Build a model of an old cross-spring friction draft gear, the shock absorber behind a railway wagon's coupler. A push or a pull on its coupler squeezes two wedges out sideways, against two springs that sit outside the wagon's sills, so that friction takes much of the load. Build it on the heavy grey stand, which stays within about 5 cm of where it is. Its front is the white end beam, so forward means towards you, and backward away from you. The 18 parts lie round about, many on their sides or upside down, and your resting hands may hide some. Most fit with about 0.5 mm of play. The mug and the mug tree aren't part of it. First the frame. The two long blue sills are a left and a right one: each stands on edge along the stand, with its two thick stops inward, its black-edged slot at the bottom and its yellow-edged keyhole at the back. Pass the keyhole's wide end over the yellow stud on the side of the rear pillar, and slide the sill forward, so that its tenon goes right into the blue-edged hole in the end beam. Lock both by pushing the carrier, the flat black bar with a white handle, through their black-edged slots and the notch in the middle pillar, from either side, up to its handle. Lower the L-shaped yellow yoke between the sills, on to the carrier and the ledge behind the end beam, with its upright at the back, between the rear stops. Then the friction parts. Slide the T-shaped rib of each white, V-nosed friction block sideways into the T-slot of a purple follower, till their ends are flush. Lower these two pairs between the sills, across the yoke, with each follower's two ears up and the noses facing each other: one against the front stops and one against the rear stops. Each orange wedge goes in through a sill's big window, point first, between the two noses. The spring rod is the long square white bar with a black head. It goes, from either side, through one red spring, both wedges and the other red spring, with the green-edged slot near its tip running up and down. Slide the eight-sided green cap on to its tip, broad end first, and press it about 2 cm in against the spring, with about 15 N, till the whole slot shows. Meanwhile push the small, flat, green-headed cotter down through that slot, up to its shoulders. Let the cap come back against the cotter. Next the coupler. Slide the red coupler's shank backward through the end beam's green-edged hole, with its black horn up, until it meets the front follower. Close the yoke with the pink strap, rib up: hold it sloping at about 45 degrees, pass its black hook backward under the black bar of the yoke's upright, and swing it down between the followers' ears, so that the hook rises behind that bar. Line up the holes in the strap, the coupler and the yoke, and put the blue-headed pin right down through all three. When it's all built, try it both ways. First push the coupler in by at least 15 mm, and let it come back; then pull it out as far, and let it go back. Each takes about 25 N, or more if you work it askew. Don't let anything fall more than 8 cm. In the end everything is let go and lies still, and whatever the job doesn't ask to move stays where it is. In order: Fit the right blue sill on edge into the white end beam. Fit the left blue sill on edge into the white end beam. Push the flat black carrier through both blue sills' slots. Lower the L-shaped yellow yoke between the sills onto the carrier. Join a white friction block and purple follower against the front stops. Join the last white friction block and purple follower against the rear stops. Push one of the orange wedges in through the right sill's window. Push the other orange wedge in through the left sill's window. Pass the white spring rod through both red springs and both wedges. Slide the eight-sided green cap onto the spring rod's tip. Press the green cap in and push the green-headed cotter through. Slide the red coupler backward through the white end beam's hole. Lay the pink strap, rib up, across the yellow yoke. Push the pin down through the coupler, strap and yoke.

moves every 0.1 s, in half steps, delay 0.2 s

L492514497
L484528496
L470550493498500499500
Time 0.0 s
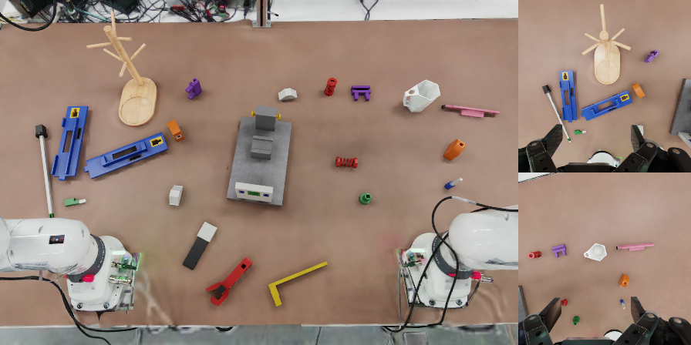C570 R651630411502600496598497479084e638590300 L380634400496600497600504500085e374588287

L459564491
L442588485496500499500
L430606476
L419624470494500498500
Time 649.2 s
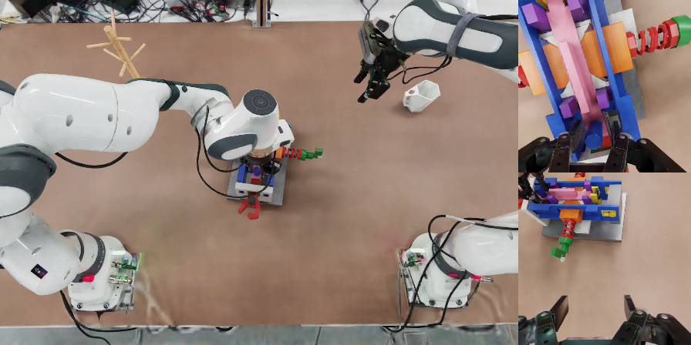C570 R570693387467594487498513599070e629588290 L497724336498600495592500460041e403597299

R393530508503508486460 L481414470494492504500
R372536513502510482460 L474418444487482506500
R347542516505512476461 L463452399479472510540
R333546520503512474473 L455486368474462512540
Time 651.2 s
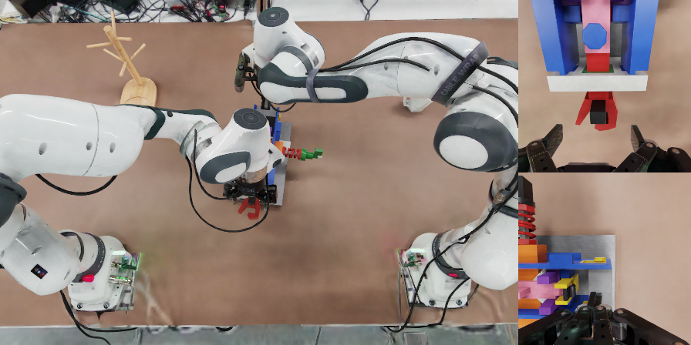C570 R503719391498600498511502599000e594613321 L491722307497596474599499485085e398593291

R497502501504504495500 L495496509
L495496507
L496496505
L497496503
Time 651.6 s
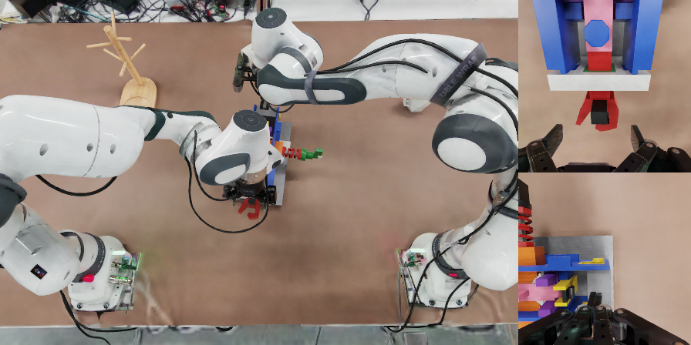C570 R503718391499600500513500599000e594613320 L491723307497596474599500486085e398593291

R504502501 L497496501
R504500501 L497498501
L496498500
L495500502
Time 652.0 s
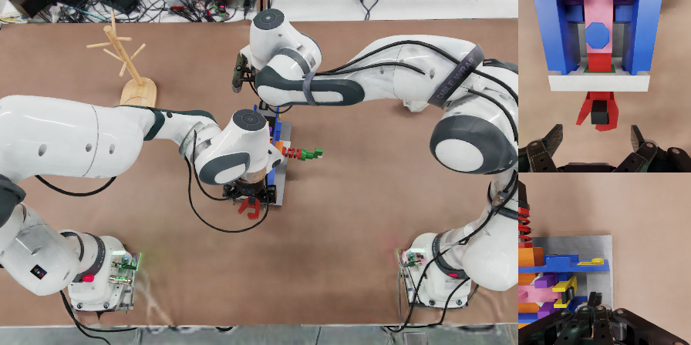C570 R503719391500600501514499599000e593614320 L491722307497597474599500486085e398593291

L495502502
L497502503
hold
hold
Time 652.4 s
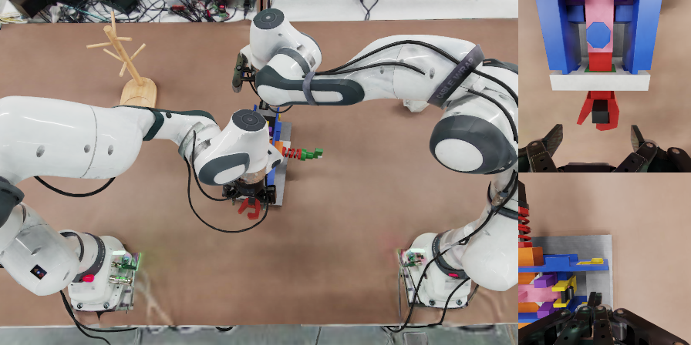C570 R503719391500600500514500599000e593614320 L491722307497597475599500486085e398593290

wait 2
R500502500 L498512495
R501504503 L497524490500502500500
R501512503 L496536488
R501518503 L500544487
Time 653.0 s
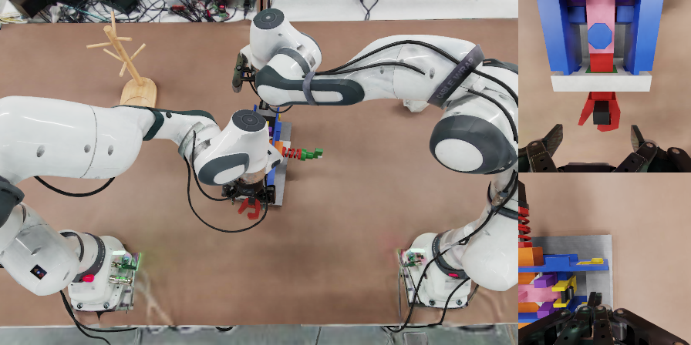C570 R503719391500600500514500599000e593614320 L490723307496597475599500486085e398593290

R501524503 L507546488
R499526502 L510546489
R499526504 L512544490
R496524505 L514540490
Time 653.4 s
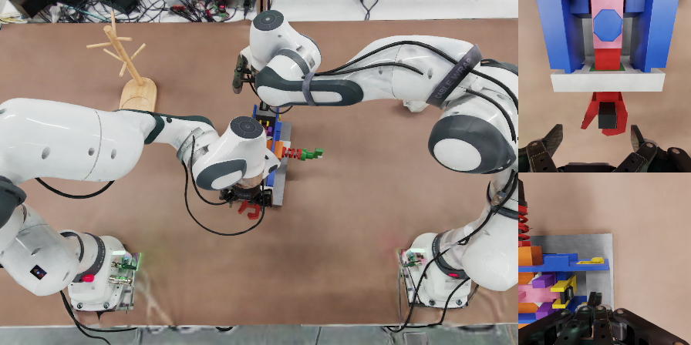C570 R503720391501600500514500599000e593615321 L488727306495597476599501485085e399593291

R495520507 L514536492
R495518507 L514534492
R495516507 L513530494
R495516507 L511528493
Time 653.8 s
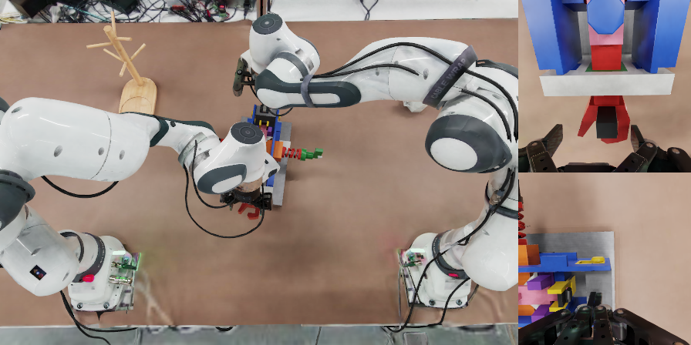C570 R504723391502600499513501599000e592616322 L488731305495597476599501484085e401594293

R496518505501500503500 L512524496
R499522504 L512520496
R499526504 L512516496
R499528504499500502500 L511516498
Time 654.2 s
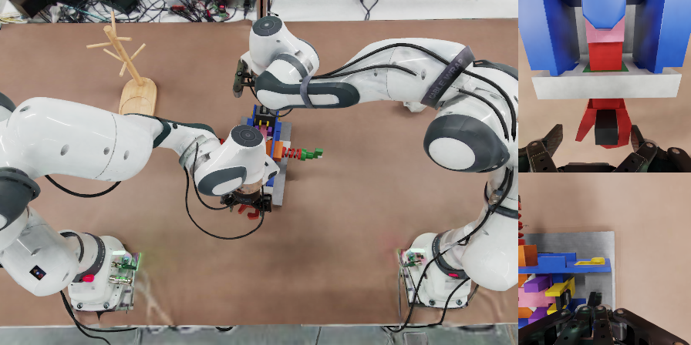C570 R504725391502600499513501599000e592616322 L488733304495597475599500483085e401595294

R499534502 L511514498
R501542503 L511512498
R502548501498500499500 L507508498
R503556499 L506502500
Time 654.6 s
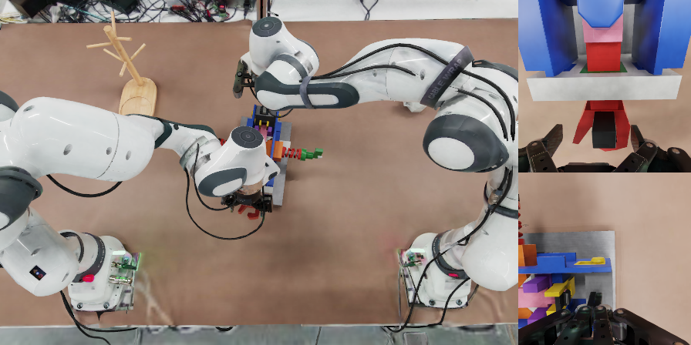C570 R504725390502600499513501599000e592616322 L489734304496597476599500484085e402595294

R505562498 L506498502500500500460
R505570498496500499500 L506496502500500500460
R505570498 L506494502500500500460
R505570498 L504496501500500500460
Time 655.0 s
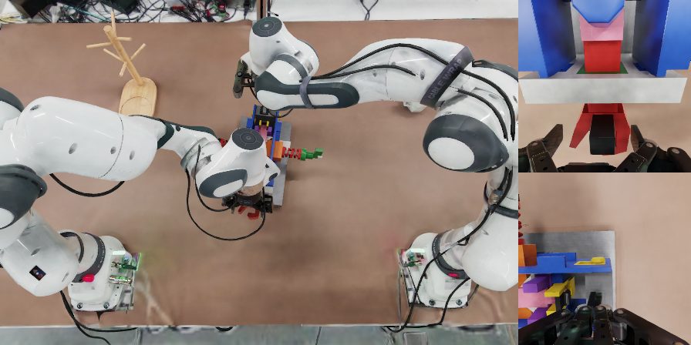C570 R504725390502600499513501599000e592616322 L489735304496597475599500485078e403596295

R505570498 L499496502499500502460
R505570498 L499496502499500502460
R505570498 L499496502499500502460
R505570498
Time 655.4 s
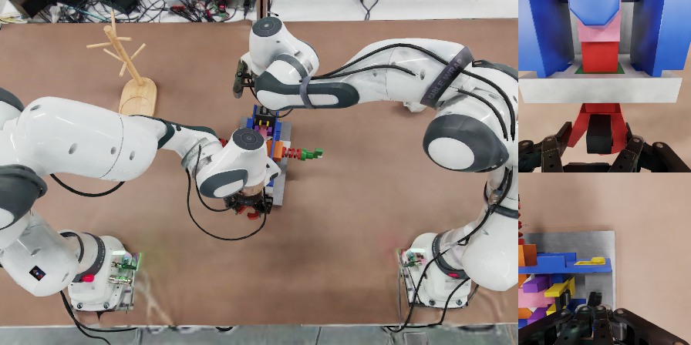C570 R504725390502600499513501599000e592616322 L489735304496597476599500485065e403596295

R505570498
R505570498
R505570498
R505570498
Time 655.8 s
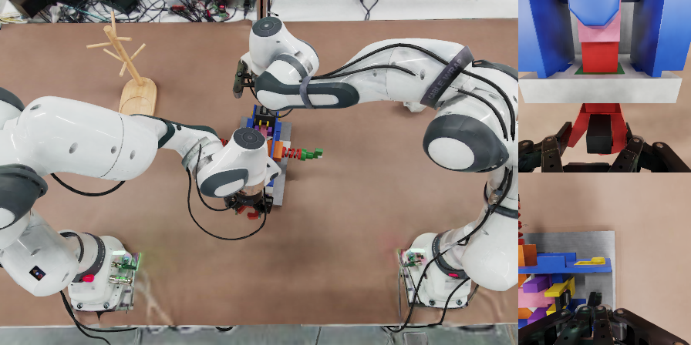C570 R504725390502600499513501599000e592616322 L489735304496597475599500485065e403596295

R505570498
R505570498 L500498504
R505570498 L501498509
R505570498 L503498516501500498490
R505570498 L502498522
R505570498 L505498532503500497490
R505570498 L506498541504498495490
R505570498 L509496552506498496490
R505570498 L510496561507498494490
R505570498 L511496570507496494490
R505570498 L513496581507496492490
R505570498 L514496590509496493490
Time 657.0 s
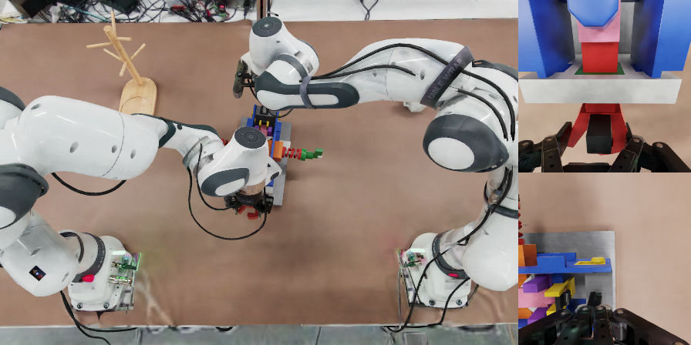C570 R504725390502600499513501599000e592616322 L489735304495597475599501485065e403596295

R505570498 L517496600510496491490
R505570498 L517494611510496489490
R505570498 L518494619512494490490
R505570498 L519494628513494488490
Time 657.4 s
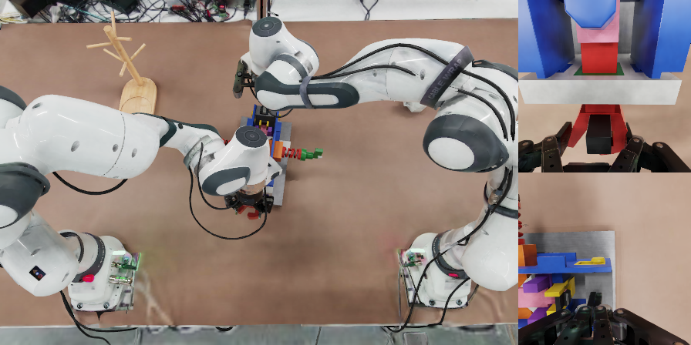C570 R504725390502600499513501599000e592616322 L489735304495596474599502485065e403596296

R505570498 L521494640516494487490
R505570498 L522494649516494485490
R505570498 L523494658516492485490
R505570498 L525494669519492483490
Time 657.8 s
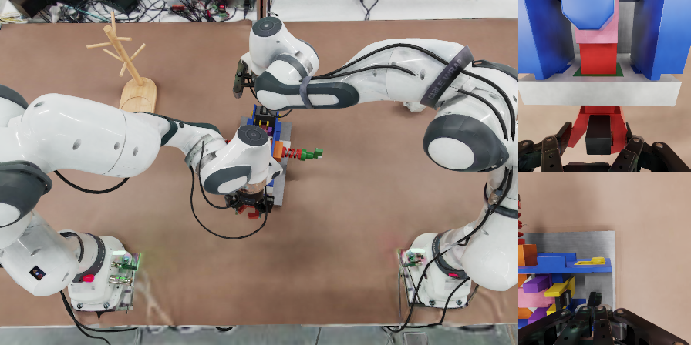C570 R504725390502600499513501599000e592616322 L490735304494596473599502485065e404596296

R505570498 L526492678520492482490
R505570498 L528492685520492482490
R505570498 L529492694522492480490
R505570498 L529492698523492479490
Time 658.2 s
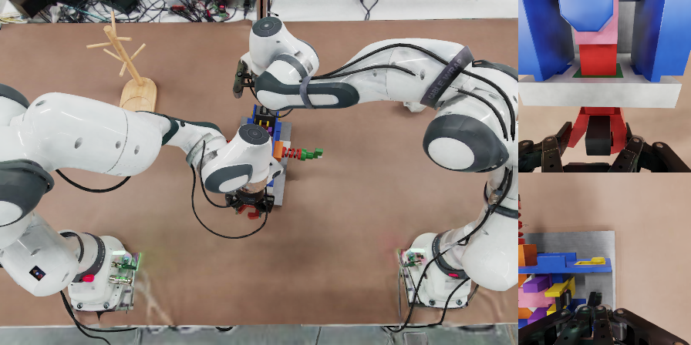C570 R504725390502600499513501599000e592616322 L490735304493596472599503485065e404597297

R505570498 L529492698523492479490
R505570498 L528492696523492479490
R505570498 L526492684522492480490
R505570498 L500500500500500500490
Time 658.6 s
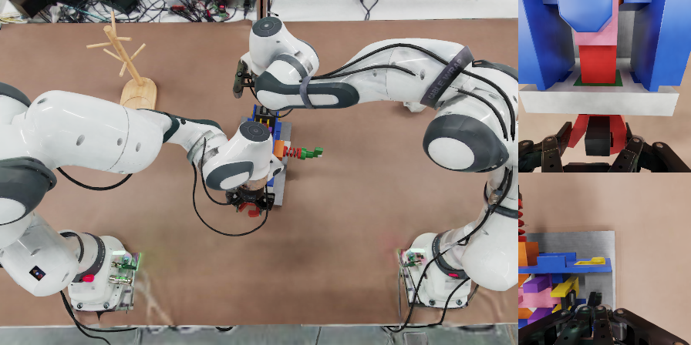C570 R504725390502600499513501599000e592616322 L490735307493596473599503486065e405597297

R505570498
R505570498 L500500500
R505570498
R505570498
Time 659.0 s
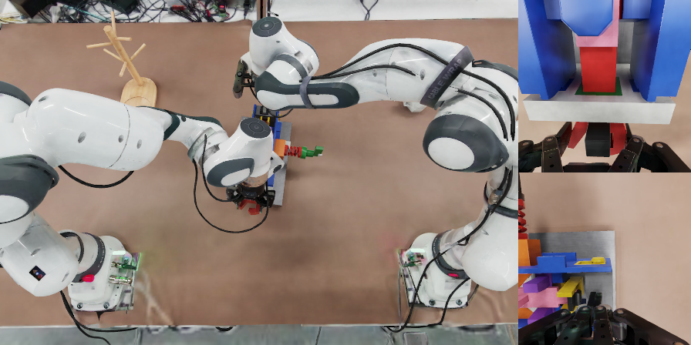C570 R504725390502600499513501599000e592616322 L490735308493596473599503486065e405597298

R505570498
R505570498 L500500504
R505570498 L501500509
R505570498 L503500516503498497490
R505570498 L502500522504498495490
R505570498 L505498532507498494490
R505570498 L506498541507498492490
R505570498 L507498551510496491490
R505570498 L510498561510496489490
R505570498 L510496572513496488490
R505570498 L511496581516494487490
R505570498 L512496590516494485490
R505570498 L513496598519494483490
R505570498 L515494605520494482490
R505570498 L516494612520492480490
R505570498 L516494619522492480490
R505570498 L517494623522492480490
R505570498 L518492626522492480490
R505570498 L517492628523492479490
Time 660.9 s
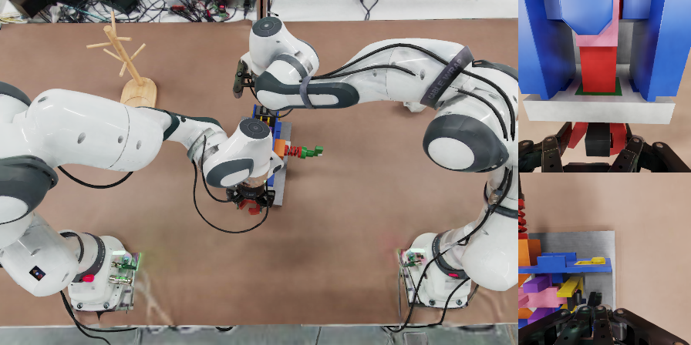C570 R504725390502600499513501599000e592616322 L490735308494596473599503486065e405597298

R505570498 L518492630523492479490
R505570498 L518492632523492479490
R505570498 L518492632522492480490
R505570498 L518492632522492480490
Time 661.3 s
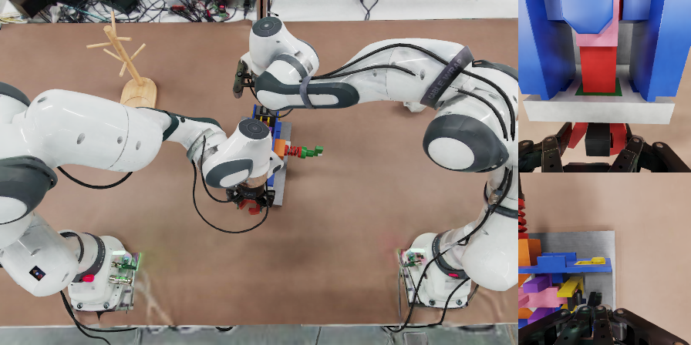C570 R504725390502600499513501599000e592616322 L490735308494596474599502486065e404597298

R505570498 L518492632522492480490
R505570498 L518492632522492480490
R505570498 L518492632522492480490
R505570498 L518492632522492480490
R505570498 L518492632522492480490
R505570498 L518492632522492480490
R505570498 L518492632522492480490
R505570498 L518492632522492480490
R505570498 L518492637523492479490
R505570498 L519492641523492479490
R505570498 L521492646523490479490
R505570498 L521490651525490477490
R505570498 L521490652525490477490
R505570498 L522490655525490477490
R505570498 L522490655525490477490
R505570498 L522490655525490477490
R505570498 L520492648525490479490
R505570498 L520492642523492479490
R505570498 L518492632522492480490
R505570498 L515492621520492482490
R505570498 L514494607519494483490
R505570498 L512494596517494483490
R505570498 L510494583516496485490
R505570498 L509496569514496486490
R505570498 L506496558513498488490
R505570498 L505496544510498489490
R505570498 L502498535510500491490
R505570498 L500498523507500492490
R505570498 L499498515507500492490
R505570498 L498498506507500494490
R505570498 L498498499505502493490
R505570498 L496500492505502493490
R505570498 L496500488505502493490
R505570498 L494500481504502495490
R505570498 L494500476504502495490
R505570498 L494500475
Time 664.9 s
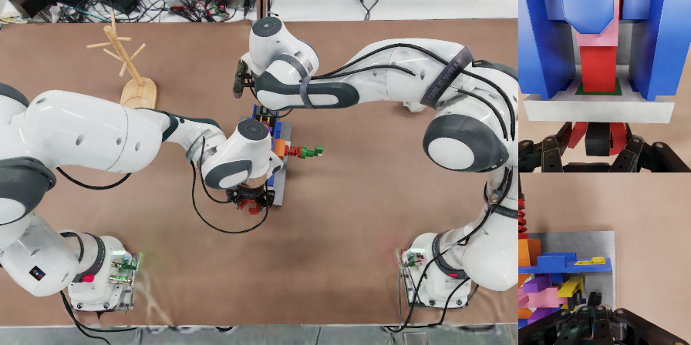C570 R504725390502600499513501599000e592616322 L490735308495597475599502486065e404597297

R505570498 L494500475
R505570498 L494500476
R505570498 L495500479
R505570498 L496498482
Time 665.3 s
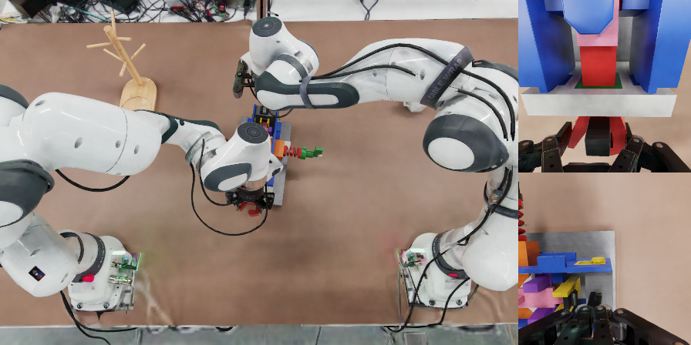C570 R504725390502600499513501599000e592616322 L490735307494597475599502485065e404597296

R505570498 L495498483
R505570498 L495498483
R505570498 L497498484
R505570498 L497498486
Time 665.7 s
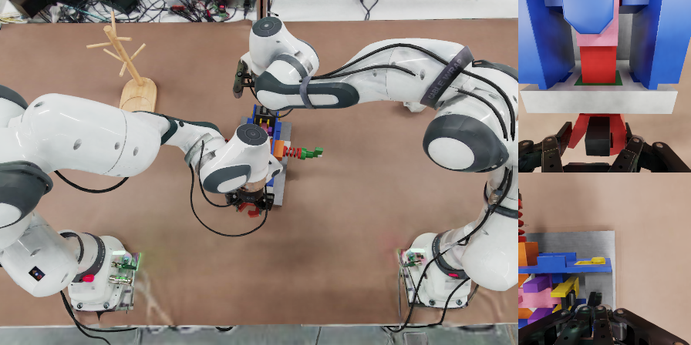C570 R504725390502600499513501599000e592616322 L490735306495597476599501485065e404596296

R505570498 L496498488
R505570498 L496498488
R505570498 L496498488
R505570498 L496498488
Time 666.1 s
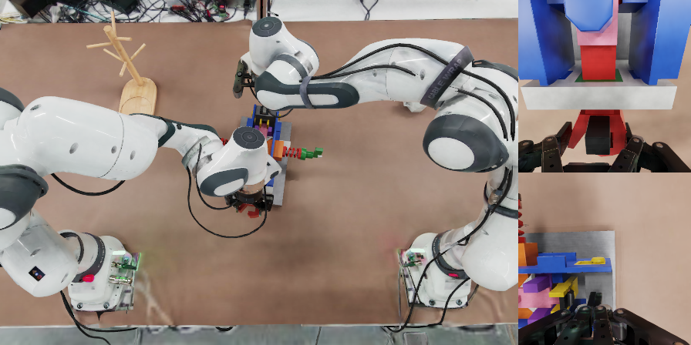C570 R504725390502600499513501599000e592616322 L490735306497597478599500485065e403596295

R505570498 L496498488
R505570498 L496498488
R505570498 L496498488494500504490
R505570498 L496498488492500505490
R505570498 L496498488491500507490
R505570498 L496498488491498507490
R505570498 L496498488490498509490
R505570498 L496498488490498509490
R505570498 L496500488490500509490
R505570498 L496500488490500509490
R505570498 L495500490491500507490
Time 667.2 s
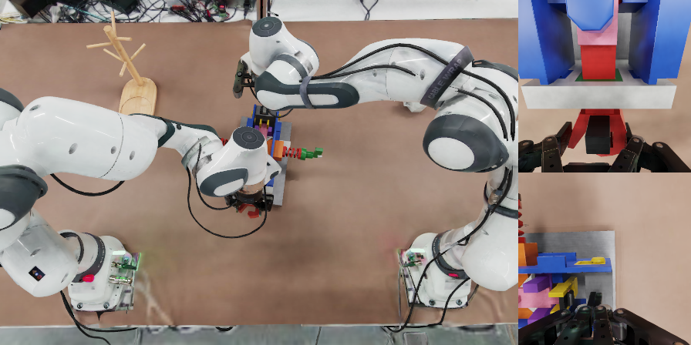C570 R504725390502600499513501599000e592616322 L490735306497597477599500485065e403596295

R505570498 L496500492491498507490
R505570498 L499502497493498506490
R505570498 L499502497493498506490
R505570498 L499502497493498506490
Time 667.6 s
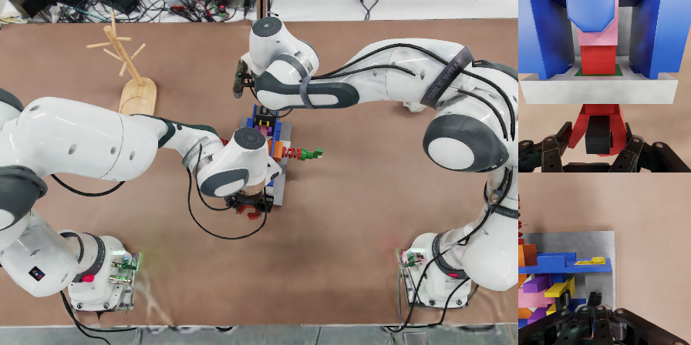C570 R504725390502600499513501599000e592616322 L490735305496597477599501485065e403596295

R505570498 L499502497493498506490
R505570498 L499502497493498506490
R505570498 L498502499494498504490
R505570498 L498502499494498504490
R505570498 L498502499494498504490
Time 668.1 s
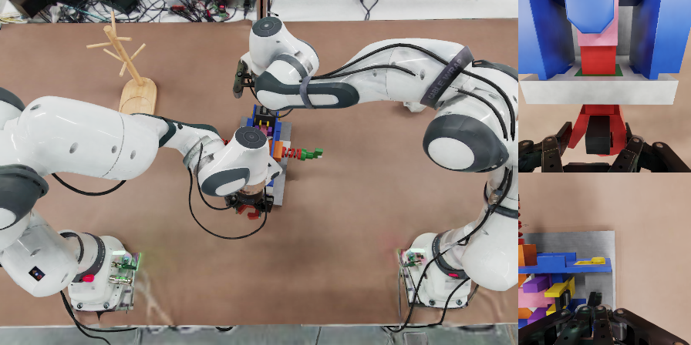C570 R504725390502600499513501599000e592616322 L490735304495597476599501485065e403596295

R505570498 L498502499494498504490
R505570498 L498502495494498504490
R505570498 L496504492
R505570498 L497504486494500504490
R505570498 L495504479493500506490
R505570498 L494506470491500507490
R505570498 L493506461490502509490
R505570498 L490508452488502510490
R505570498 L489508443488502510490
R505570498 L488510434487502512490
R505570498 L485510424484504513490
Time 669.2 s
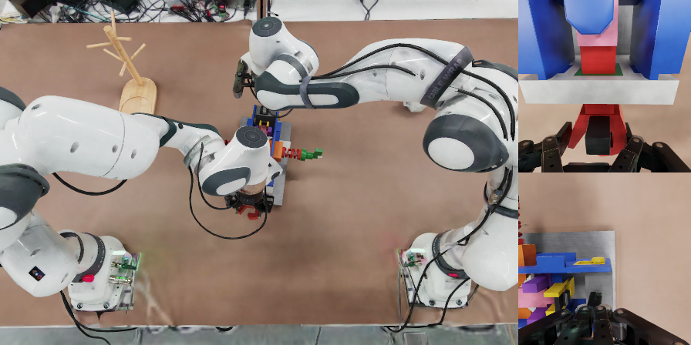C570 R504725390502600499513501599000e592616322 L490735304495597475599502485065e403596295

R505570498 L485510413484504513490
R505570498 L484512405484504515490
R505570498 L482512398484504515490
R505570498 L481512391481504517490
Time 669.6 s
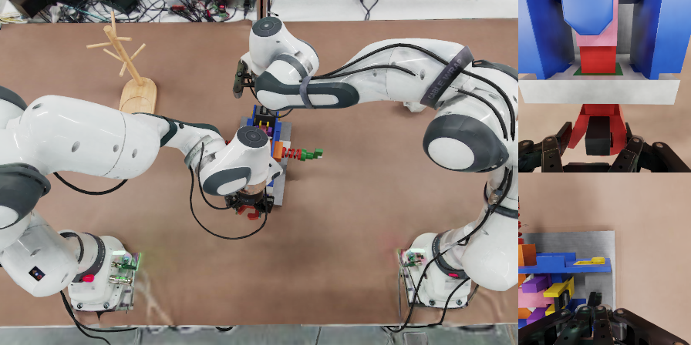C570 R504725390502600499513501599000e592616322 L490735304494597475599502485065e404596295

R505570498 L481512384481506517490
R505570498 L479512377481506517490
R505570498 L479512373480506518490
R505570498 L477514366479506518490
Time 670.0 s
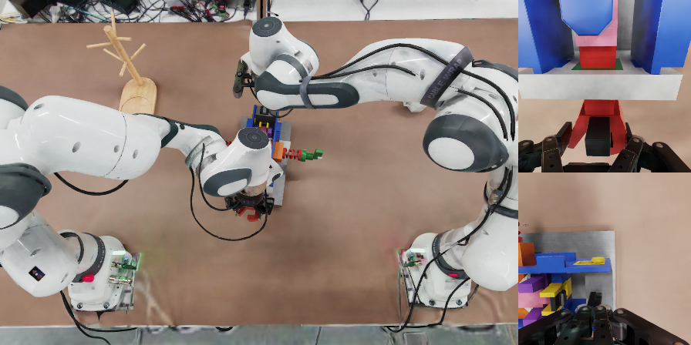C570 R504725390502600499513501599000e592616322 L489735303493596474599503485065e404596296

R505570498 L474514361479508518490
R505570498 L475514354478508520490
R505570498 L473514352478508520490
R505570498 L473514347478508520490
R505570498 L473514347478508520490
R505570498 L472514345478508520490
R505570498 L472514345478508520490
R505570498 L473514347478508520490
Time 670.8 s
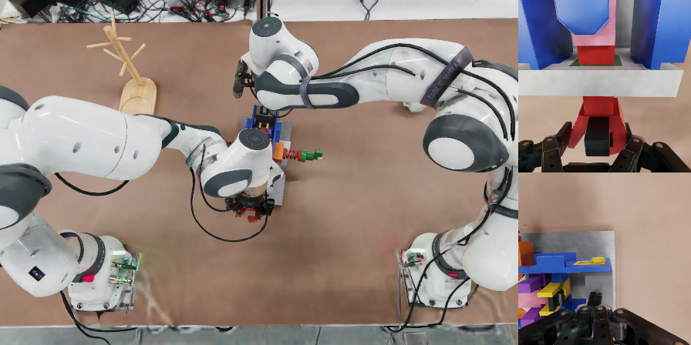C570 R504725390502600499513501599000e592616322 L489735302493596473599503485065e404596296

R505570498 L473514347478508520490
R505570498 L472514349478506520490
R505570498 L472514349478506520490
R505570498 L473514352478506520490
R505570498 L473514352478506520490
R505570498 L473514354478506520490
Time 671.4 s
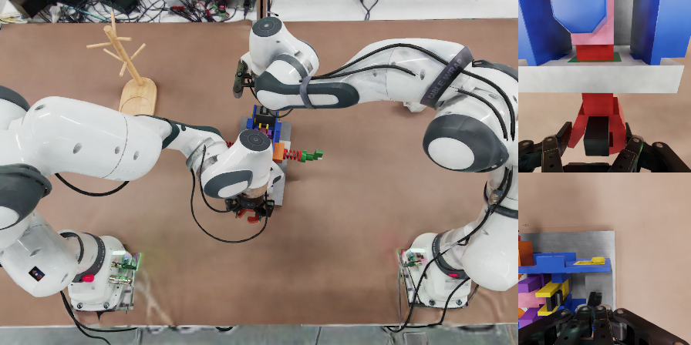C570 R504725390502600499513501599000e592616322 L489735301492596473599504484065e404596295

R505570498 L473514354478506520490
R505570498 L473514354478506520490
R505570498 L473514354479506518490
R505570498 L473514354479506518490
R505570498 L473514352479506516490
R505570498 L472516349479506516490
R505570498 L471516347479506516490
R505570498 L472516343479508516490
R505570498 L471516340479508516490
R505570498 L470516338479508516490
R505570498 L471516336479508516490
R505570498 L471516336479508518490
R505570498 L471516336479506518490
R505570498 L471516336479506518490
R505570498 L470516338479506518490
R505570498 L470516338479506518490
R505570498 L469516340479506518490
R505570498 L469516340479506518490
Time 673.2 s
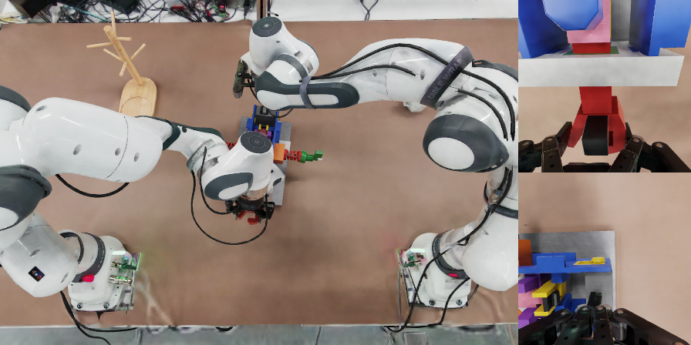C570 R504725390502600499513501599000e592616322 L489735299492596473599504483065e404596295

R505570498 L469516340479506518490
R505570498 L469516340479506518490
R505570498 L469516342479506518490
R505570498 L469516342479506518490
R505570498 L469516342479506518490
R505570498 L469516342479506518490
R505570498 L469516340479506518490
R505570498 L468516337479506518490
R505570498 L468516337479506518490
R505570498 L467516334479506518490
R505570498 L467516334479506518490
R505570498 L467516334479506518490
R505570498 L469516342479506516490
R505570498 L470516349479506516490
R505570498 L471514357482504515490
R505570498 L474512369484504513490
R505570498 L477512383486504510490
R505570498 L479510394488502509490
R505570498 L481510408491502507490
R505570498 L482508421492502505490
R505570498 L486506433495500502490
R505570498 L488506446497500501490
R505570498 L489504460498500499490
R505570498 L491502471501500498490
R505570498 L494502481
R505570498 L496500492501498496490
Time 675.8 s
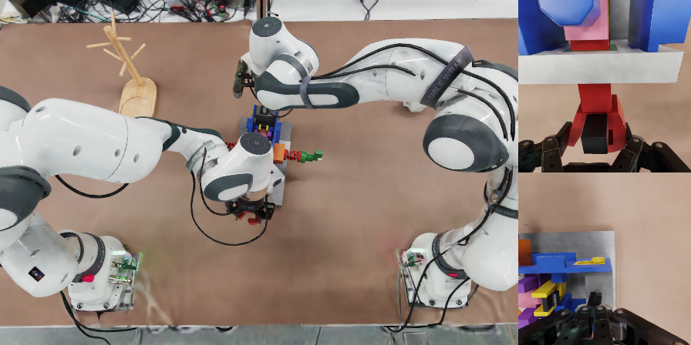C570 R504725390502600499513501599000e592616322 L490735299492596473599503483065e404596295

R505570498 L497500501504498495490
R505570498 L498500510504498495490
R505570498 L500500517505498493490
R505570498 L502500524505498493490
R505570498 L502498529507498494490
R505570498 L502498535507498492490
R505570498 L503498537507496492490
R505570498 L504498542507496492490
R505570498 L504498542507496492490
R505570498 L503498544507496492490
R505570498 L504498542507496492490
R505570498 L504498542507496492490
R505570498 L504498542507496492490
R505570498 L504498542507496492490
R505570498 L504498542507496492490
R505570498 L504498542507496492490
R505570498 L504498542507498492490
R505570498 L504498542507498492490
R505570498 L504498542507498492490
R505570498 L504498542507498492490
R505570498 L503498537507498494490
R505570498 L501498532506500496490
R505570498 L501498532506500496490
R505570498 L499498532506502496490
R505570498 L501498532505502498490
R505570498 L500498534505504498490
R505570498 L500498536505504498490
R505570498 L501498539507504498490
R505570498 L501498539507502498490
R505570498 L503498539507502498490
